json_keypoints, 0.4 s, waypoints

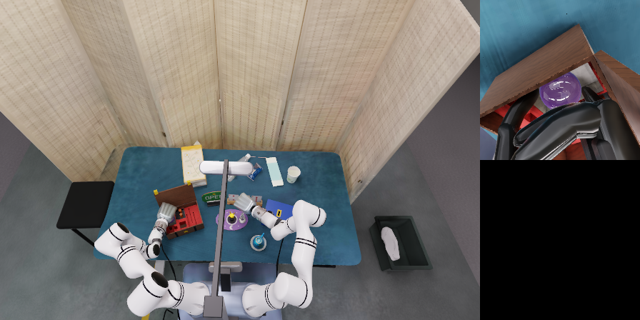R 426 -76 127, -14 14 -98, 62 78 2, 36, tips -24 100 116, -42 128 139, -43 79 93, -54 79 74, -68 84 61. L 408 318 57, -4 -23 -97, 97 -23 1, 45, tips 33 89 124, 53 129 137, 49 78 87, 63 78 74, 72 83 55. Camera -123 -33 1402, 56 -2 -83, 0 -100 2
{"right": {"points": [442.8, -92.1, 244.5, 408.6, -97.6, 126.3, 443.4, -54.1, 127.4], "thumb": [-23.7, 100.1, 116.2], "index": [-41.6, 128.1, 138.6], "middle": [-42.9, 79.4, 92.6], "ring": [-54.4, 79.1, 74.4], "little": [-68.3, 84.1, 61.3]}, "left": {"points": [413.2, 345.0, 173.5, 440.1, 310.2, 57.2, 376.5, 325.1, 56.4], "thumb": [33.4, 88.6, 123.9], "index": [53.4, 129.3, 137.0], "middle": [49.4, 78.0, 86.6], "ring": [63.1, 78.0, 73.7], "little": [72.1, 83.5, 54.6]}}

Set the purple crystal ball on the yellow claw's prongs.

{"right": {"points": [424.0, -165.4, 261.1, 376.7, -139.7, 149.5, 419.7, -96.0, 158.6], "thumb": [-23.6, 100.2, 116.1], "index": [-41.6, 127.7, 138.6], "middle": [-42.8, 79.4, 92.5], "ring": [-54.3, 79.1, 74.3]}, "left": {"points": [414.0, 334.6, 221.3, 430.3, 300.5, 104.7, 382.0, 313.3, 104.9], "index": [53.4, 129.2, 137.0]}}
